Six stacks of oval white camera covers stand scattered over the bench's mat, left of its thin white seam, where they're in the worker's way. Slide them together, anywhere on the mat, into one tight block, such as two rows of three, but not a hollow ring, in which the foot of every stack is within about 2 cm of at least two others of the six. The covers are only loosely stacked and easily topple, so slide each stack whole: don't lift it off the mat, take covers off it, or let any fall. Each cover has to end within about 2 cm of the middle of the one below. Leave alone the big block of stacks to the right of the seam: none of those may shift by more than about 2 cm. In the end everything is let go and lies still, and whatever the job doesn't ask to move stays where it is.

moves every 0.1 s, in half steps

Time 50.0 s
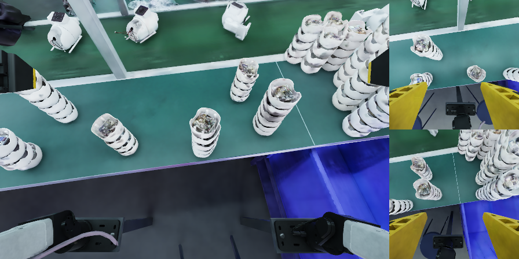C564 R589560305502588548600499497094 L411563306501589545600500499094

R499514504496506505460 L489502507498490495460
R498528506490512509460 L479502511495482490460
R494546511483520517472 L463504519493470483472
R493556514481526523490 L454498526495460479490
R493558514480532525495 L451494529496456477495
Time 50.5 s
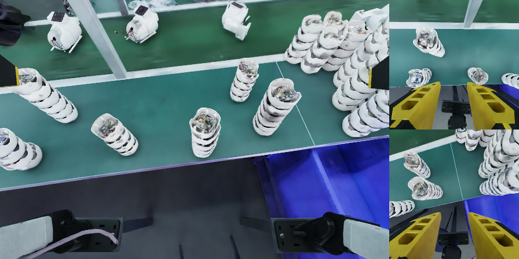C564 R589568306500592539599505488045 L405566308501592539599494514046

R493554514482534525500 L451494529496454475500
R493550512485536524500 L449498528499452474500
R495550513484538526500 L448500526499452474500
R496550511484540526500 L447502523499452474500
R495550513484540526500 L445504523499452474500
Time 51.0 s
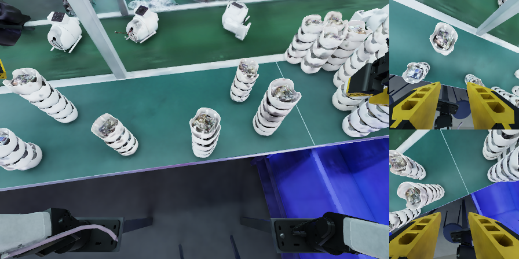C564 R588579307495596526593514466045 L393569313503594533588482544045

R496552511484540526500 L444506520499452474500
R493552512483540528500 L442506519499452474500
R491552512482540527500 L441508517498450476500
R491552514482540527500 L439510516500450477500
R491552514482540527500 L438514514501450475500
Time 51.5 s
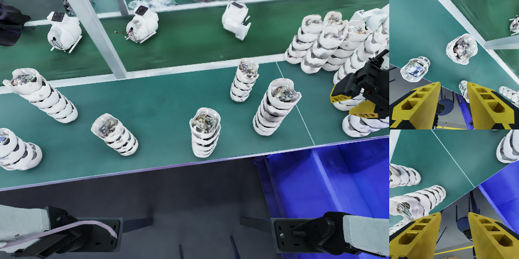C564 R588591309486598515580520444045 L380574315507595530567474569045

R489552513482540527500 L436514513501452475500
R487550512482540527500 L435518515499452474500
R487550512482540527500 L436522517499452474500
R485550512480540527500 L438528518497452473500
R485552512480542527500 L438532518498452471500
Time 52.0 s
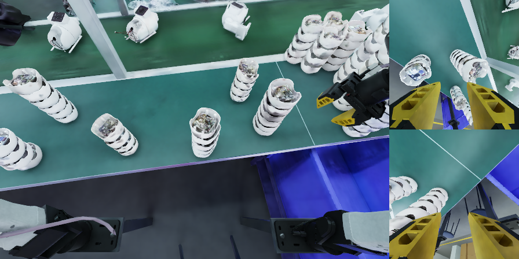C564 R586602311475597506562520424045 L367581317513595528539469587045

R483552513480542525500 L446542521496454471500
R483552513478542524500 L453552525495456468500
R481548512478540524500 L466562530493460468500
R481546510481538523500 L475568534490462469500
R486534510484532520500 L483552530492470474500
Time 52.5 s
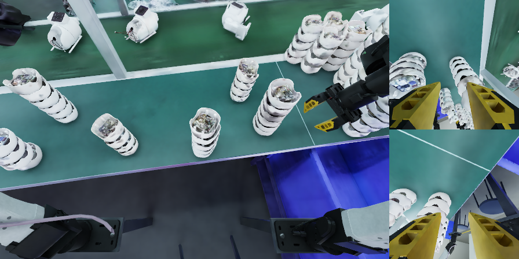C564 R583613312464593499542515410045 L360595321525594523511473596045

R487530508487530519500 L491552531494472476500
R488532510487530519500 L498556533494476476500
R487532508485528518500 L505560534492478476500
R484536509482530521500 L511572529487478472500
R483540513484534522500 L512576526486476469500
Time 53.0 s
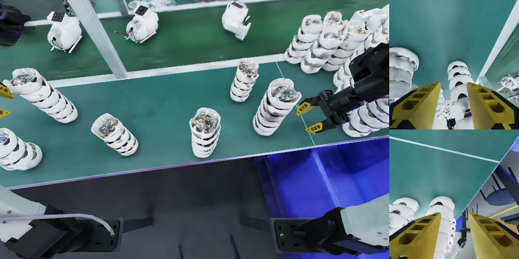C564 R581620313456590497526509404045 L360609324537591518493483598045

R485532512487530519500 L511556523490482475500
R487526508485528518500 L511550521491482478500
R488522510488526517500 L507544522492484480500
R489524513488524515500 L508542520492486480500
R488520509490522516500 L508540518493486483500
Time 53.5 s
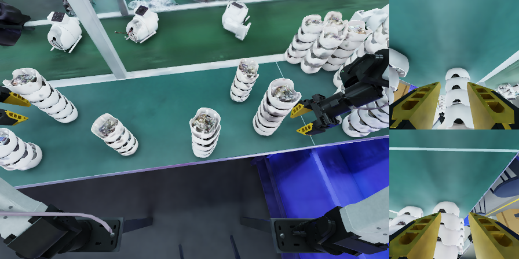C564 R579626315449586496512503401045 L361621326548587514483494598045

R491514507493518512500 L508526513496490488500
R494510506494514511500 L506518513498490489500
R494508506495512509500 L506520513500492489500
R495510507495512509500 L506524513498492489500
R495510507495512509500 L504522512497492490500
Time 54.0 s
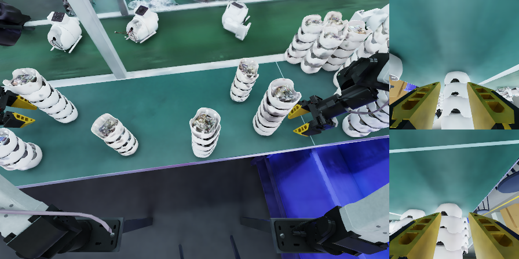C564 R578627316447584496506500400045 L362625326552584513479498598045

R495510507495512509500 L502520511499492491500
R495510507497512509500 L502518511499492491500
R495508507497510509500 L502516513498492493500
R497506503497508508500 L500512513500494494500
R497504503498508506500 L498508512501496496500
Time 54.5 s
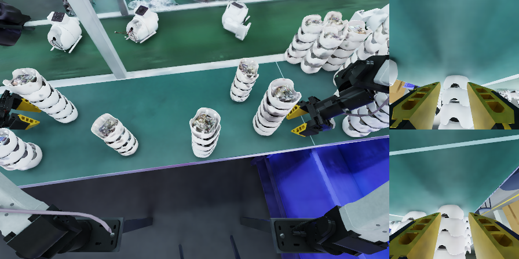C564 R578629316445583497503498400045 L363629326555583512476502597045

R499502504498506506500 L498502512
R499500504498506506500 L498500510
R499500504500506506500 L498500510
R499500504501504504500 L498500510
L500502506
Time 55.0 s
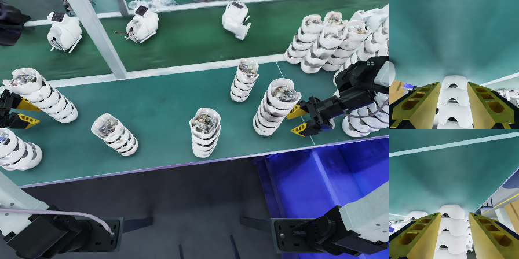C564 R578629316443582498501498400045 L363629327555583513476500597045

L503502503
hold
hold
hold
hold
R489506500 L513500505503500503500
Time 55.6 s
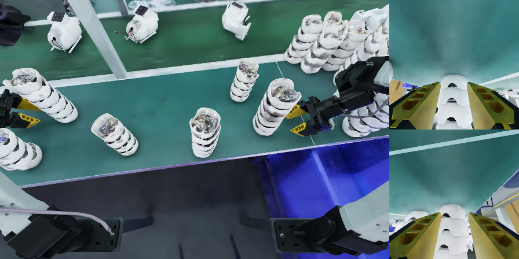C564 R578629317443582498500498400045 L363629328555582514475500597045

R478510503500496500500 L524498511506500506500
R471514502 L546502513
R470518502 L559488519505502504500
R465520502 L555476520505502504500
R461522501 L550472516
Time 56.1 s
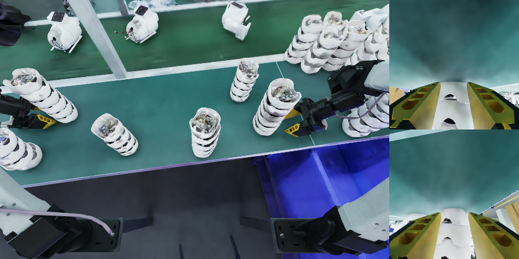C564 R574633318443582499501499400045 L372635331555582514476500597045

R458506504500496500500 L539472510505500504500
R458492504503496499500 L533470508505504504500
R462486505 L545470510505510504500
R464482504504498499500 L559474513506518502500
R471478504507500498500 L579474516506520502500
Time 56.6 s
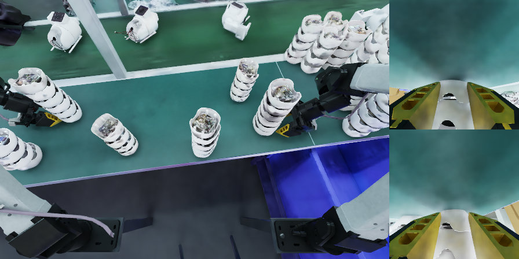C564 R568635318443582497502498400045 L378634332554583512479499598045

R473478503507500498500 L594476517504522499500
R475474504507500498500 L603478514503522499500
R475474506507498498500 L604476512503520499500
R475476504507498498500 L602476507504518499500
R471476504508496501500 L605478504503518497500
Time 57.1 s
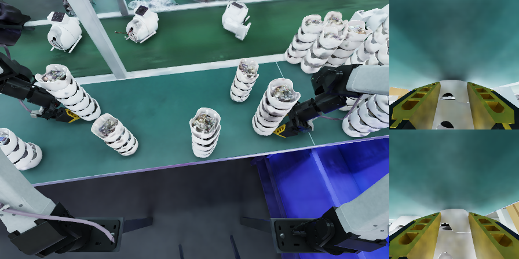C564 R566635318444583498500498400045 L395634335555584504493499600045

R465476502508496501500 L604478501503516497500
R461476503508496501500 L605480498503516497500
R452474502506496502500 L606482496503514497500
R449474501506496502500 L607482492501512496500
R500500500500500500500 L500500500500500500500
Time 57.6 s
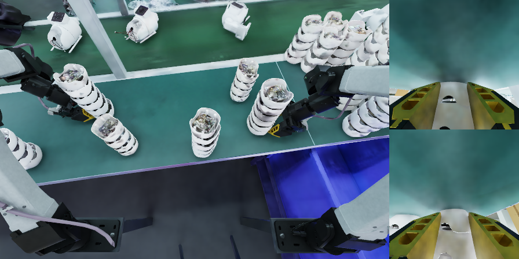C564 R561635319444583499501499400045 L409635336555584500501500600045

R500500500 L500500500500500500500
L481500506
R494498498 L487506502
R494498498 L491502501
R494498500 L491500501
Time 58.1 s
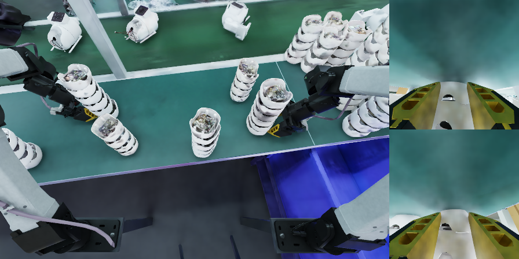C564 R561635319444583499500499400045 L409635336556583499501501600045

R494498498 L491500501
R496498499 L491500501
L491500501
L494500500
L494500498
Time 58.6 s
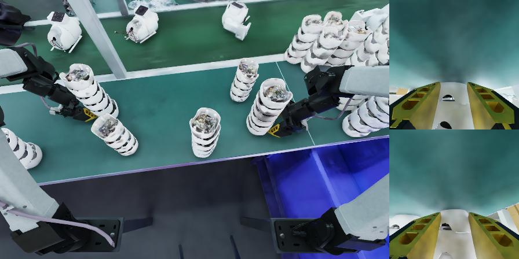C564 R561635319444583499500499400045 L409635336555583500501500600045

hold
hold
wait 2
R498496499 L504494499498502499500
R498494499 L509490499498504499500
R497494501 L511486504498506499500
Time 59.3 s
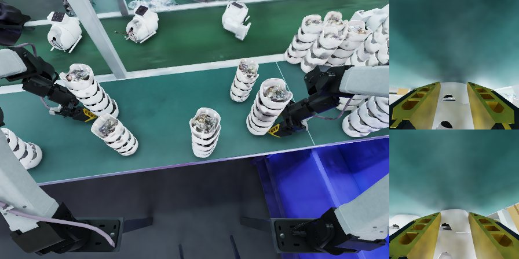C564 R561635319444583499500499400045 L408635335556583499501500600045

R499494502499500502500 L511486506500506500500
R499492502 L514488509501508498500
R499492504 L519492507499510497500
R500492506 L518494509499510497500
R500494506 L518498509499508497500
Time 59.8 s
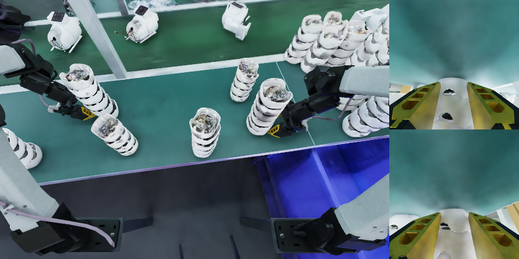C564 R561635318444583498500498400045 L409633336556583497504501600045

R500494506 L517500506501506498500
R502494507 L515500505
R502494507 L515500505
R500494506 L515500505
R500496506 L512500507
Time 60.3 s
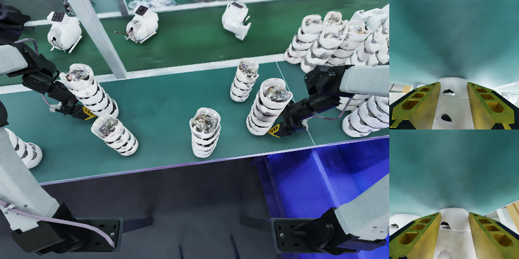C564 R561634318443582498500498400045 L410633336556582496506501600045

R501496504 L507500505
R501498504 L503498503
hold
hold
hold
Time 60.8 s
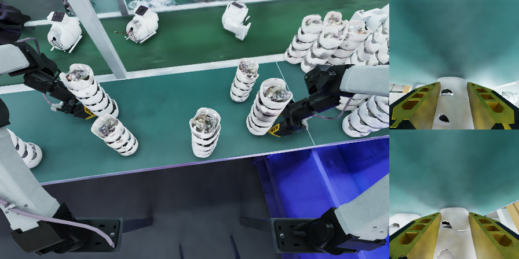C564 R561634319443582498500498400045 L411633336557582496506500600045

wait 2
R489494494502498501500 L508488495501500503500
R479490488504496499500 L514478490503498503500
R473490486 L528478487
R472492483 L541478487503500503500
R473500482 L562478486502504501500
R471504479 L576482483500506500500
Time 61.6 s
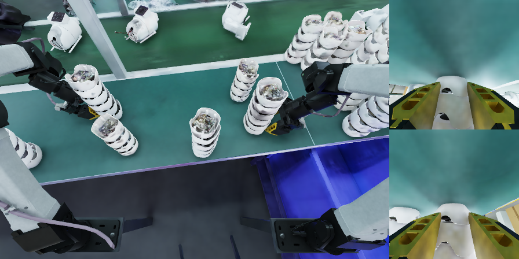C564 R558632319444583500503502400045 L416632336555583497508498600045

R467504480495500502500 L588484481501506498500
R461506477494500504500 L593486478
R453506477494498504500 L596486477498502495500
R450506473492500504500 L595488473495502496500
R446508472492500504500 L596488471496502494500
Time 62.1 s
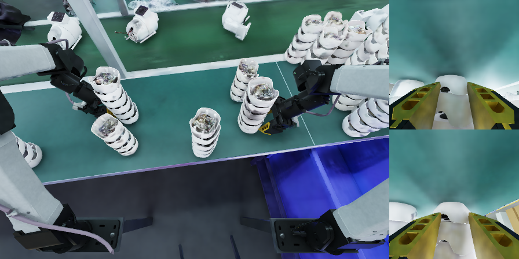C564 R552632320445583501504504400045 L432632334554584494514498599045

R446510472490502503500 L595486473496500494500
R449510471490502503500 L596486471496498494500
R448512468489502502500 L596488471496498494500
R450516467489502500500 L594486468494498494500
R453518466490504498500 L593488466494498494500
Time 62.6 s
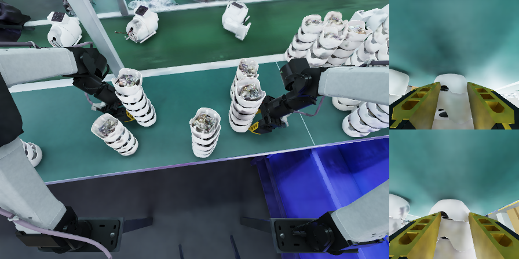C564 R543631320445583502504505400045 L449631331554584494517497598045

R455518467488504498500 L596492465493498495500
R453518466487504500500 L594492464493496495500
R453520466487504500500 L595496462491498495500
R451520465487504500500 L596500458489498496500
R500500500500500500500 L500500500500500500500
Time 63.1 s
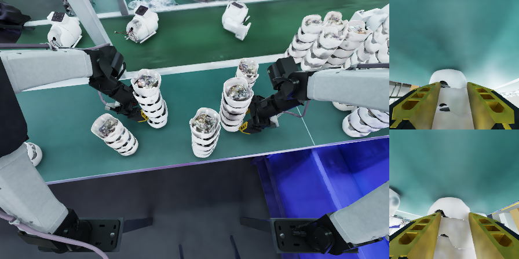C564 R535630320445583504502506400045 L461630331554584495517494598045

R500500500 L500500500500500500500
L488502504
L491502507
L490500505
L490500505
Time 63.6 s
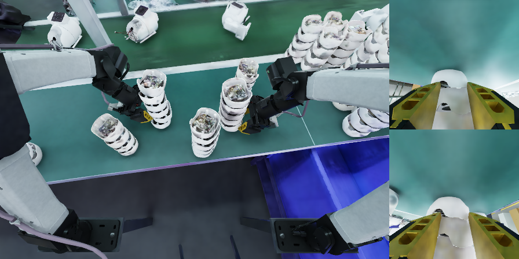C564 R535630320445583503503506400045 L462630330554584494519495598045

L490500505
L492500505
L492500504
L494500504
L495500502
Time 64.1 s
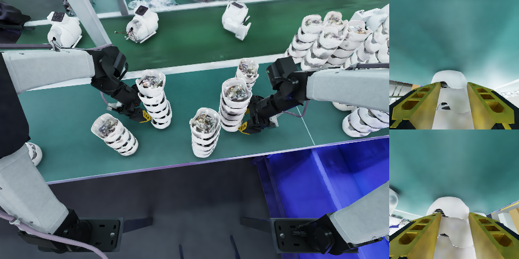C564 R535630320445583503503506400045 L461630330554584494518495598045

hold
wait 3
R513504500496506501500 L493502495498498499500
R523506500493508502500 L486504491496498501500
R526506499493510502500 L485504488
R527510497491510501500 L486510484494498500500
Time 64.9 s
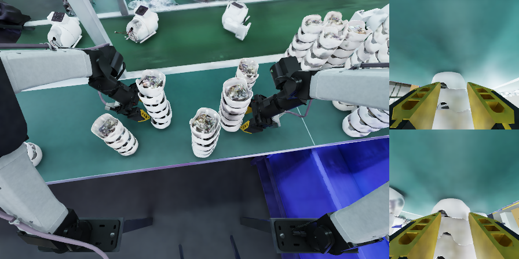C564 R537630321444583505500506400045 L459630331555584496517494598045

R522516493489508500500 L490514481492498499500
R520518492489510500500 L490516480490498498500
R518520492489508500500 L493516478490498498500
R517522489487510502500 L495520479488498498500
R515528488484514503500 L497526478486496497500
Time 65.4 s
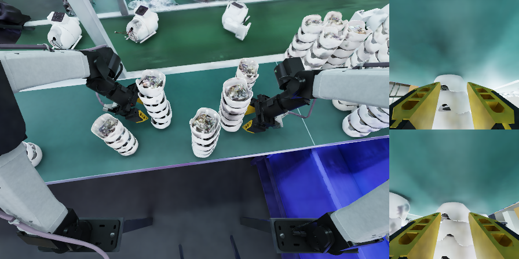C564 R540631322444583505497504400045 L457631331554584495515496599045

R511526487484512503500 L499524480486496497500
R509522486487510502500 L501518479489498496500
R508518484487508500500 L502514482491498497500
R507516486489508500500 L502510482491498497500
R507516486489506500500 L502510482491500497500
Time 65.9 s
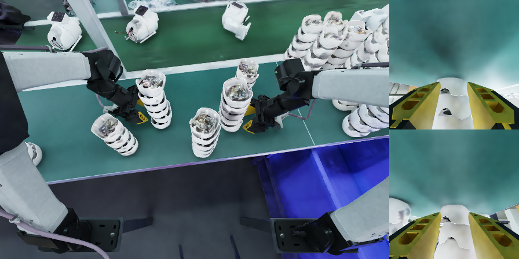C564 R540632322443582505494501400045 L457632330555583494515498599045

R508516484489506500500 L502510484491500497500
R505516485492504499500 L502510488492500497500
R504514484492504499500 L502506490
R502510488 L501502492
R502506494 L501500496
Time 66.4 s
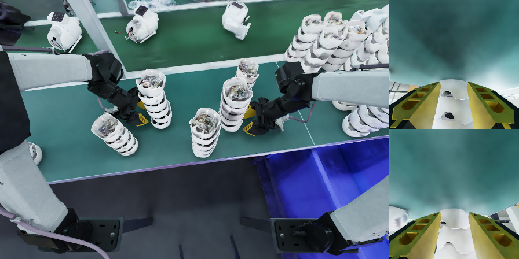C564 R541634320443582503491497400045 L457634329556582491514501599045

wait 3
R485496512505496498500 L519484500506502500500
R470490525511494498500 L538468501513504498500
R465490526510496497500 L543468499511502498500
R465490526510496495500 L547466500511502500500
R470488523508498495500 L545468499509502499500
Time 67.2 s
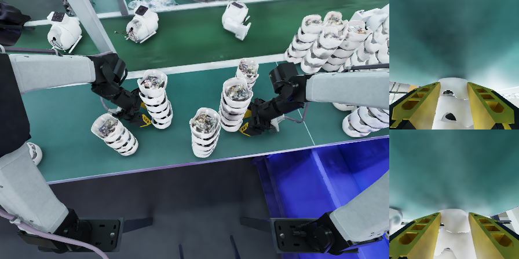C564 R538635321444583503492498400045 L460633328556583492515499599045

R475488521508500496500 L549472494507502498500
R472486511507498498500 L561474490507504498500
R468486501506498500500 L571476487506504500500
R458480498506496500500 L585478484506504500500
R450476497508496501500 L592480482506504500500
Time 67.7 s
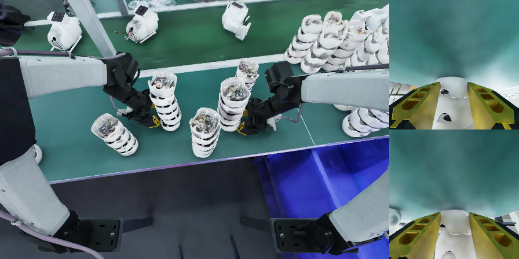C564 R535635321445584504491499400045 L470633326555583493517498598045

R447476494506496502500 L592486482503502499500
R450478492506498502500 L581490489500500500500
R454478492505498504500 L569494491
R462478493505496504500 L555494496
R467478492503496503500 L550496497499502497500
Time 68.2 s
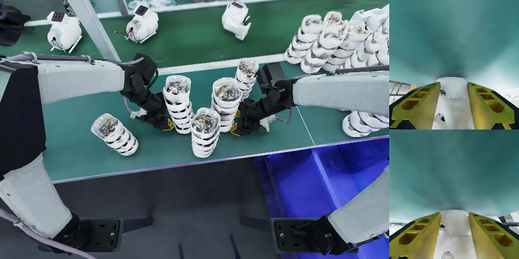C564 R530635321446584505489499401045 L480633324554584492517499599045

R467478492505494504500 L550494497
R463480491505494504500 L553494496
R465480491505494504500 L553494494501504496500
R469482493505494504500 L551494495501504496500
R471486492503496503500 L546496491499504496500
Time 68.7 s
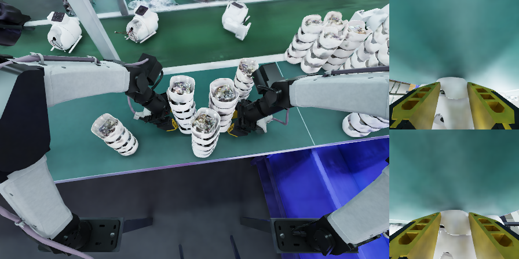C564 R528636320446584505489499401045 L484633323554584492516500599046

R474490490501496504500 L542500485498506495500
R474494489498496506500 L538502482496506494500
R476494489499494504500 L538502482498506495500
R476494489499494504500 L538502482498506495500
R476492491501494504500 L538502482498506495500
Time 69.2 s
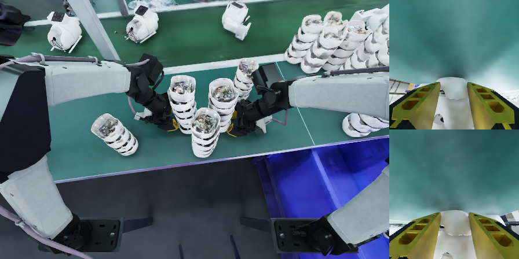C564 R527636320446584505488498401045 L484633323554584491515500599045

R476492491501494504500 L538502482498508495500
R476492491501494504500 L536502483498508495500
R476492491501494504500 L536502483498508495500
R479494492501494504500 L529502485497506497500
R487494495501496504500 L518502492
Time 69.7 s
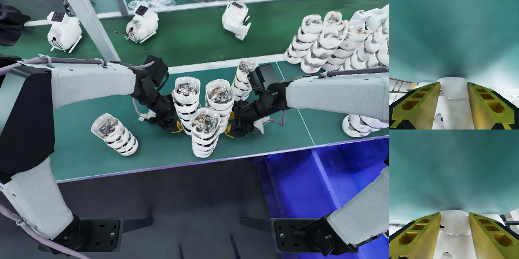C564 R525635319445583504490497401045 L488633322555583490518500598045

R494494498 L508502496
R497496501 L507502498
L507502498
L507502498
L507502498
L505502498
L505502498
L505502498
L505502498
L507502498
L505502498
R515492501 L481486506503500499500
R528488499 L456472516505498498500
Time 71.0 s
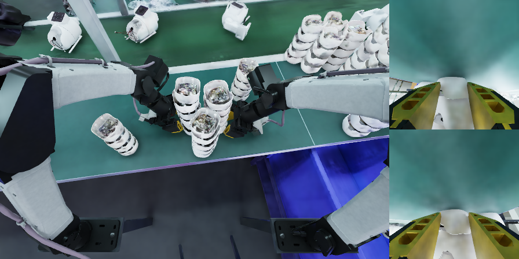C564 R524635318444583503491497401045 L488633321555583489518501598045

R527488501 L458472517507498498500
R536478507504498501500 L439468529511494500500
R546472514 L420464545519488500500
R555464524508502501500 L401460556523484502500
R557464531511500500500 L393458561526482503500
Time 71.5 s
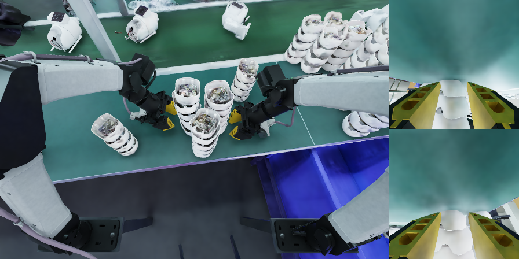C564 R530634316441581497492491401045 L478633325557582492514500599045

R558466534511498498500 L395460562528482504500
R561472533511498498500 L395464562528482504500
R547478530512498496500 L417470547524486504500
R550482527510498495500 L414470543524486504500
R555484524506498496500 L406468542524486504500
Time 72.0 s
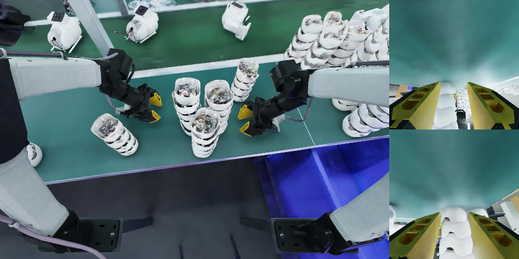C564 R538631318440580497494492401045 L466631333558582504505492600045

R567486526504498495500 L389466549526482503500
R554494526504498495500 L411466540523486502500
R552500527506496494500 L413466530520488503500
R557500525504496495500 L408466524520488503500
R566498528504498495500 L389466524522486504500
